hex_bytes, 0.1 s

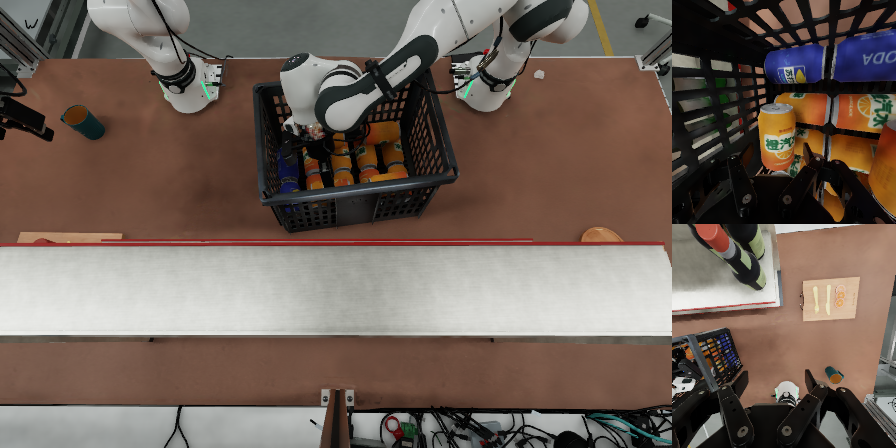R -554 509 343, 4 99 12, -100 3 7, 89. L -24 878 427, 20 91 -36, -8 38 92, 82. Camera 1019, -1 95 32, 100 1 0

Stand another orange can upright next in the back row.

8008008008008008000008097FF83C800800800134
